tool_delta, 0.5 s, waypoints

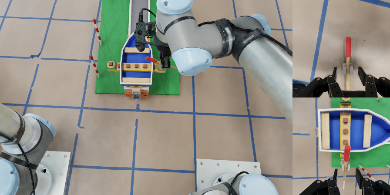R 69 656 426, 1 99 15, 3 -15 99, 43. L -680 871 266, 0 100 0, 18 0 -98, 53. Camera 900, 1 92 39, 100 -1 0

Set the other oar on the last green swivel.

R500500500500500500501 L500500508500500500501
